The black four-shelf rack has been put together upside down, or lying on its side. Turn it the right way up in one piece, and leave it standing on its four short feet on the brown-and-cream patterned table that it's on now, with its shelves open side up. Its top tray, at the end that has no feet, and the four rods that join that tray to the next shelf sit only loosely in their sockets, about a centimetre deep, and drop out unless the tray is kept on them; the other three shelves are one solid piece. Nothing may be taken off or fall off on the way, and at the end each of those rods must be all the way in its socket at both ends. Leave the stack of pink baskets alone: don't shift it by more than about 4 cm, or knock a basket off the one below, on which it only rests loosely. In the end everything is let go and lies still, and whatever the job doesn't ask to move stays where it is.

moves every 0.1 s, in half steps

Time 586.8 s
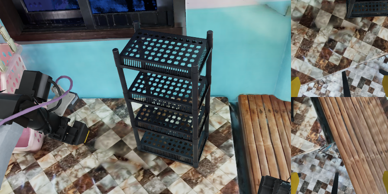C547 R562668318521587545590501457093 L427671378519590540590500457093

R489502510500496494500 L504512505501502497462
R476504523502494487500 L506522511505506496462
R442512554505486471500 L515554524511514488480
R420512574507482453500 L524572538521522480500
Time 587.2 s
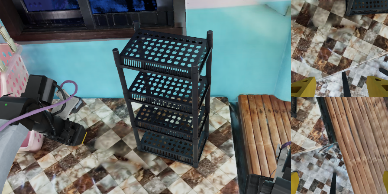C547 R556671322520587544593497464093 L427677379519591538590499456055

R413506590513482440500 L530578549529526475500
R423498596519488434500 L539572563538530470500
R435496601525494432500 L544564572544532468500
R439494606527494431500 L545560575546534467500
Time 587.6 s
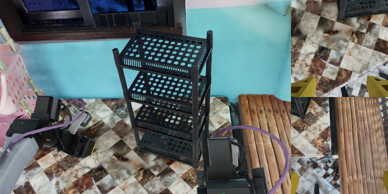C547 R535676336532579552595471486093 L430697383532586539585493448055

R437498611525494432500 L548554577548534467500
R434500614525492432500 L548554577548534467500
R427498612525490432500 L546562577546534467500
R422494612525486432500 L543568576544534468500
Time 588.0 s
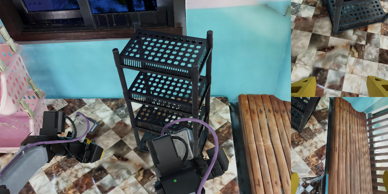C547 R517681355547561564581441497093 L435715392550574545575489435055

R418492611525484432500 L543566576544536468500
R415492610523482433500 L545560575546536467500
R412492607523482431500 L543558574548536467500
R408492608523480433500 L541558570548534467500
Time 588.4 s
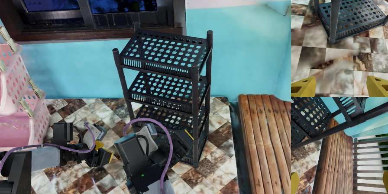C547 R500685372551540576558419504093 L440733401565561545565487425055

R402490608521478433500 L540556567550534466500
R399486607522478435500 L539554563550534468500
R396480608522478435500 L538554561550536468500
R392468609525476438500 L537548565550536468500
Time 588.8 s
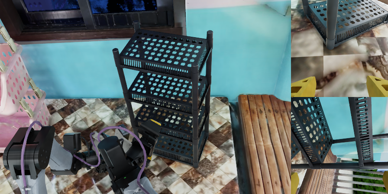C547 R483693389547521586526404510093 L445751408578547542553487416055

R404456595527480448500 L532530567549532470500
R417454578525482455500 L526520557546528474500
R441454554521488469500 L519502536537522479500
R454458539518490479500 L514498523528518484500
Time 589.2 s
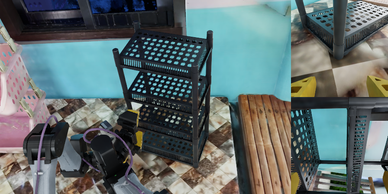C547 R472692400542505590503400504093 L449759416586532540543497410055

R471466521513492489500 L508488510517514488500
R479474512511494494500 L504488505511510490500
R484482508508494499500 L502490499506508492500
R484488508507496502500 L499496498502506493500
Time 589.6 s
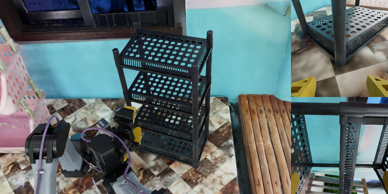C547 R471689402541501591498400502093 L450757417588527540541502409055

R483490506505496502500 L499500496500506494500
R486492507505496502500 L499502496498506494500
R485492505505496502500 L499502496498504494500
R485492505505496502500 L497502499499504496500
R485492505505496502500 L497502499499504496500
R485494505506496504500 L497502499499504496500
R485494505506496504500 L497502499499504496500
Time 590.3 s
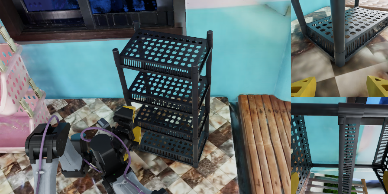C547 R471689402541501591498400502093 L450757417588527539540502408055

R486494507505496502500 L497502499499504496500
R487496506505496502500 L499504496499504496500
R489496506505496502500 L500506494
R489498506 L502506493
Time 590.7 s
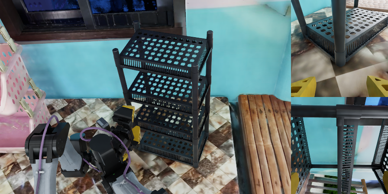C547 R470688402541500591499400501093 L450757417589526538539502408055

R489498506 L501502496
R489500506
R489500506
R491500505
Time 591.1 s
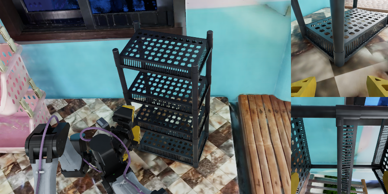C547 R470688402540500591499400501093 L450757417589525538539502408055

R491500505
R491500505
R491500505
R491500505
R491500505
R492498503
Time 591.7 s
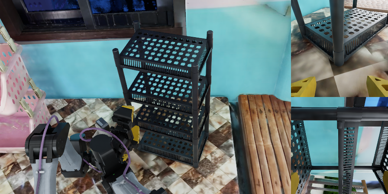C547 R470689402540500592499400500093 L450757417589525537538501408055

R496494499
R497494499
R498494501
R498496501
R505498515498500501500 L511506507
R512500530496502499500 L522510514499496503500
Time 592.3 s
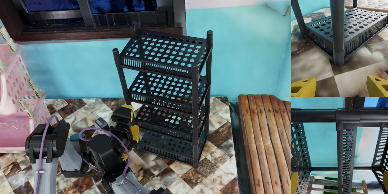C547 R469688403539499592500400499093 L450757417589525537538501408055

R522502562492500496500 L542514524
R531512589487498494500 L558512533
R549522606485500493500 L574514536
R557530609483500493500 L576514537
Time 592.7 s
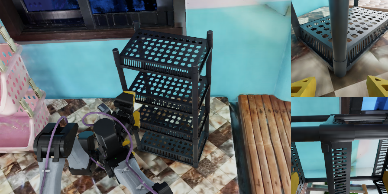C547 R472685416539498592500400497093 L458760421590526536537501407055

R551532592483500495500 L562514533501492502500
R539530575486500496500 L549512532501490502500
R528526550489500498500 L534508524499490503500
R520520533491500499500 L524508519498492501500
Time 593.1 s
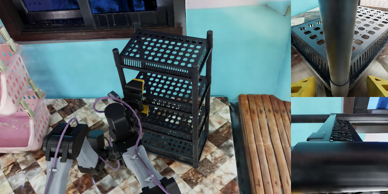C547 R478686428540499592499400499093 L465762424589526536537500407055

R507516514494500500500 L511498513
R499508504498500501500 L503492509502496499500
R501508502 L503492508
R503510501 L503492508
R505510502 L506492504
R508510504 L506492504
R508510504 L508492504
R508510504 L506492504
R505508502 L508492504
R505508502 L506492504
R503508503 L506492504
R505506502 L506492504
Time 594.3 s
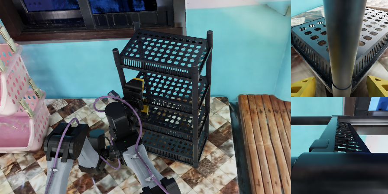C547 R477686429539499592499400499093 L465763424589526536538500407055

R504508501 L508492504
R504508501 L508492504
R504508501 L504492505
R504508501 L502492506
R504508501 L502492506
R504508501 L502494506
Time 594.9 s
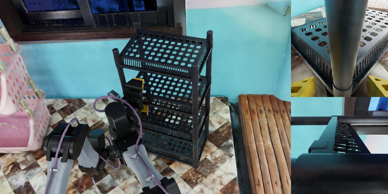C547 R477686429539499592499400499093 L465762424589526537538500408055

R504508501 L502494506
R504508501 L503494503
R504508501 L503496503
R504508501 L503496501
R504508501 L503496501
R504508501 L503496501
R503508501 L503496501
R503508501 L503496501
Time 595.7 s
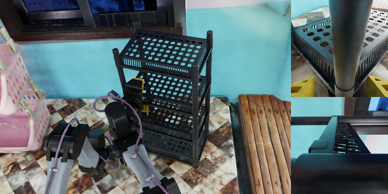C547 R477686429539499592499400499093 L465762425589526538539500408055

R502506499 L503496501
R502506499498500501460 L504496501502500499460
R502508499498500501460 L504496499502500499460
R502508499498500501460 L504496499502502499463
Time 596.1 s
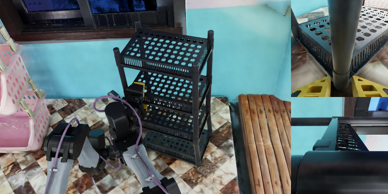C547 R477686429539499592499400499050 L465762425589526538540501408020

R503508501498500501460 L504496499502502499479
R503508501498500501460 L504496499502502499480
R500516500493500498468 L504496499502502499480
R502516499496500499468 L504496499
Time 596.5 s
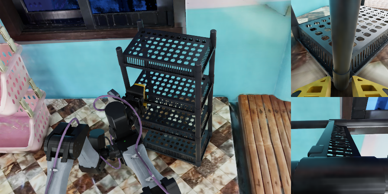C547 R477685429539498592500400497033 L465762425589526538540501408020

R500516500496500499468 L504496499
R501532491487504500490 L494458496513512500490
R499546484479508501490 L487418494525520500490
R496548476480508509490 L463396492530524507490
R491548467481508519490 L444374492537528510490
R483524457493508536490 L415336506548530515490
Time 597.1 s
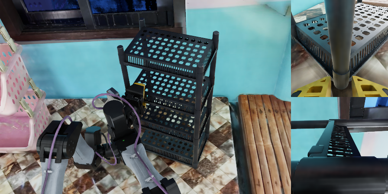C547 R477682427541498591506400495033 L459758423588533536536504407020

R480510450503506550490 L395312513553530520490
R480502443513504561490 L384302513557528529490
R480498441521500567490 L383304511554526534490
R477510440526498569490 L397312502552526535490
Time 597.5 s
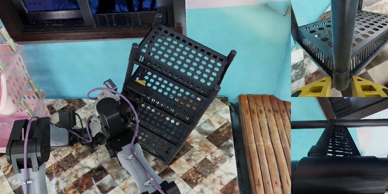C547 R477672421544497590530406482033 L441741428582542539531525408019

R471518440530494568490 L409324489549524536490
R466526440533490571490 L424338478545524537490
R461526437538486572490 L438348468543524538490
R458530439541480575490 L452360459539524539490
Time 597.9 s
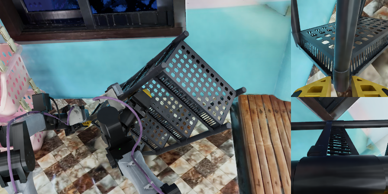C547 R480673412548496587560429463032 L419720431568555549518552417019

R454530440544476578490 L460370452535522539490
R445534445545466580490 L476394438528520539490
R440532449547460579490 L488416428523520536490
R443558456544458578490 L507430423523518536490
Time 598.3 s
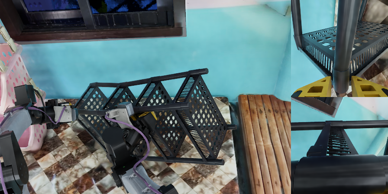C547 R481688405547498588580460456032 L408707428550563559499568427019

R441576465541456577490 L522442423523518536490
R445568470541456577490 L532456415518516538490
R447560476545456580490 L537468411513514542490
R453492480545456582490 L539430404506510547490
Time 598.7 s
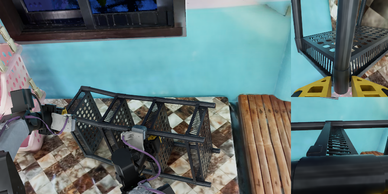C547 R482708400541502591591493459032 L406702418530569565481572433019

R456420483548458583490 L539388400502506548490
R460358488548458583490 L542332394499500547490
R465316491552456590490 L546296389497498546490
R460294495558452600490 L554292386486492522540
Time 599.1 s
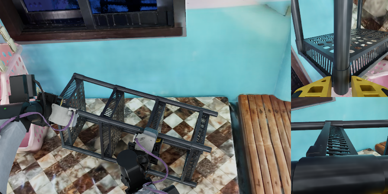C547 R483703399534502594591525467032 L412672408510569572464570438023

R465282497559454602490 L557314377474484498540
R471300502555456597490 L567336356474472462532
R489310506552462601490 L562360349476458443500
R487342517547464604490 L561398347482460417500
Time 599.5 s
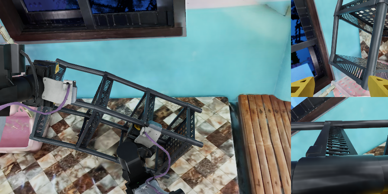C547 R477696401516505599582555484032 L427633391520560578482580443059

R480378528541462606490 L558414355495462400500
R468392530537458606490 L529468395492468391500
R454400533534456603490 L514486432495472383500
R458412538533454601490 L486504471499470382500
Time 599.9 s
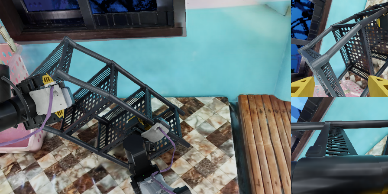C547 R474697406501507600556582494032 L432630373535549580530575441059

R467420539532454599490 L485506493506472382500
R504452535526462593490 L484506501509476385500
R534478531521470586490 L487500498514480389500
R555494523519480574490 L481486511518482399500
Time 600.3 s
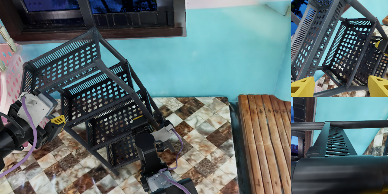C547 R476708413486509599525597495032 L426640373539531587574546451059

R561506517518486564490 L474480524518484407500
R551524506510492547490 L460480556512484418500
R538542500504494535490 L451496585504486427500
R522532497503494522490 L454492586503490442500
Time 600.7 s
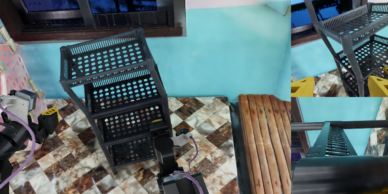C547 R486719416484509598502600492032 L418642382535514593592514463059

R511526496502494512490 L461490581505492454500
R502512493501494502490 L478478546508496474500
R497514492497496499490 L488472515509496490500
R495512491497494499540 L493474498508496497500
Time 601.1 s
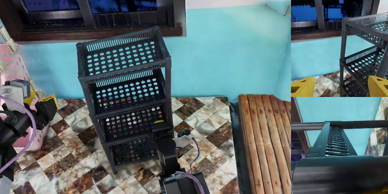C547 R487720416484508598500600492034 L415644391534511593594500466059

R495514491497494499540 L495476493508498499500
R495514491497496499540 L495478493508498499500
R499512492497498499524 L495478493509498501500
R502512493497498499519 L495478493507498502500
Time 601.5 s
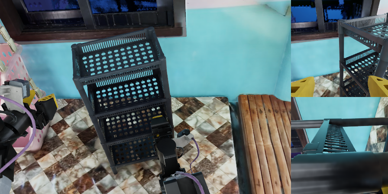C547 R486720416482508598500600492088 L415643391534510594594499466059

R502512493497498499509 L495480493507498502500
R502512493 L495482493506498500500
R502512493 L495482493506498500500
R504512492 L495482493507498502500
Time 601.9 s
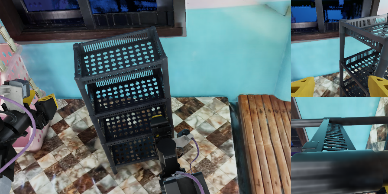C547 R486720416481508598500600492092 L415643391534510594594499466059

R504512492 L495482493507498502500
R504510492 L495482493507498502500
R504512492 L495482493507498502500
R504512492 L495482493507498502500
R504510492 L495482493507498502500
R504512492 L495482493506498500500
R504512492 L495484493
R504512492 L496488495
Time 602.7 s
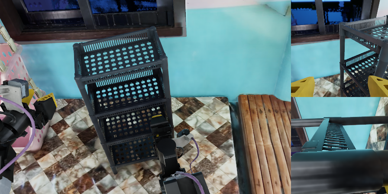C547 R486720416481508598500600492092 L415642390533508594594500466059

R504512492 L497492497
R504512492 L495494498
R504508494 L497494497
R503502497 L499494498
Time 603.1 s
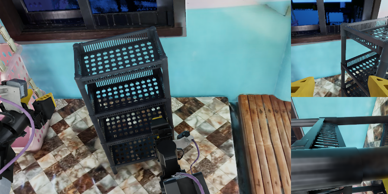C547 R486722415481510598500599490092 L414641390532508594595500467059

R502496499 L501496497
R503494501 L502496499
R503496501 L502496499
R502496499 L502496499
R503496501 L502496499
R503496501 L502496499
R503496501 L501496497
R503496501 L501496497
R503494501 L502496499
R503494501 L502496499
R503496501 L502496499
R503496501 L501496497
R502496499 L502496499
R504452488513504500500 L502496499
R507410477523506500500 L501496497
R508394442528504503500 L501496497
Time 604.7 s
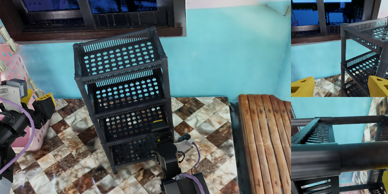C547 R487724412481511597501599488092 L414641390532508594595500467059

R509366416536502507500 L502496499
R515362404537502508500 L502496499
R517376401534504507500 L502496499
R512410413525502504500 L501496497
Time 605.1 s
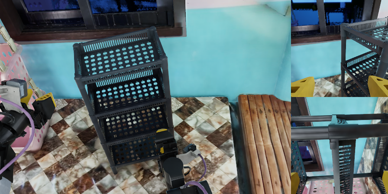C547 R490717397480505598499600495092 L414641390532508594595500467059

R510438427516502503500 L502496499
R508452451511502501500
R505458466509502501500
R504482486502502499500
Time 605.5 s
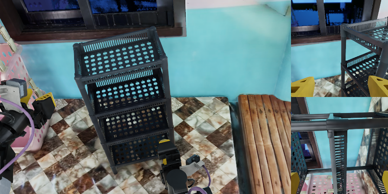C547 R491718388480508598500600492092 L414641390532508594595500467059

R505510496495502498500
R504504501
hold
hold
hold
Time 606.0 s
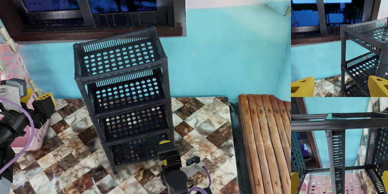C547 R491719388480509598500600491092 L414641390532507594595500467059

hold
hold
R500496500
R502494499
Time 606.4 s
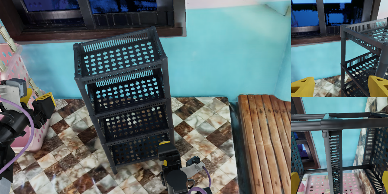C547 R491720388480510598500599490092 L414641390533507594594500467059

R503492501
R503490501
R503490501
R500490500
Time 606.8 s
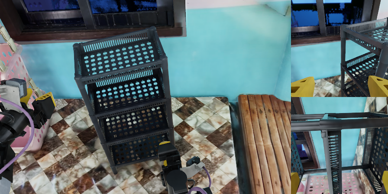C547 R492720388480511597500599489092 L414641390533507594594500467059

R500490500
R501488502
R503488501
R503490501
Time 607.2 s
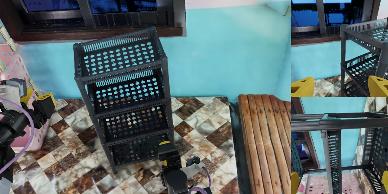C547 R492720388480511597500599489092 L414641390533507594594500467059

R503488501
R503488501
R503488501
R503488501
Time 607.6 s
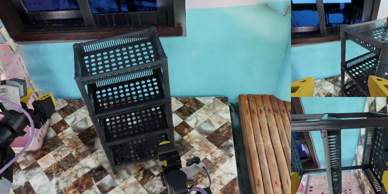C547 R492720388480511597500599489092 L414641390533507594594500467059

R503488501
R503488501
R503488501
R503490501
done
